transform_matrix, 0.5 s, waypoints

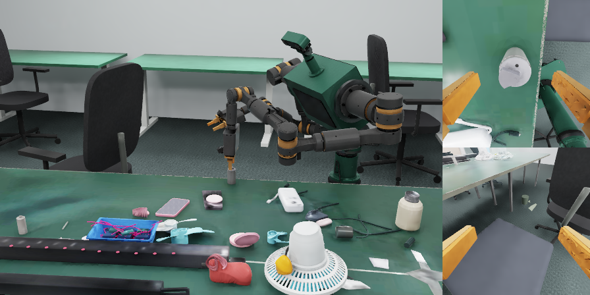R 357 -419 100, 94 1 -35, 2 -100 2, 72. L 432 29 84, 0 0 -100, -48 -88 0, 62. Camera 1070 1679 799, -32 -88 -34, -94 34 0
right matrix: 0.353 0.020 0.935 0.357 0.022 -1.000 0.013 -0.419 0.935 0.016 -0.353 0.100; gripper: 0.072
left matrix: 0.877 -0.481 -0.005 0.432 -0.481 -0.877 -0.001 0.029 -0.004 0.003 -1.000 0.084; gripper: 0.062

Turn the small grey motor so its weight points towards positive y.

right matrix: 0.353 0.020 0.935 0.358 0.023 -1.000 0.013 -0.420 0.935 0.017 -0.353 0.101
left matrix: 0.877 -0.481 -0.004 0.431 -0.481 -0.877 -0.001 0.029 -0.003 0.003 -1.000 0.053; gripper: 0.054
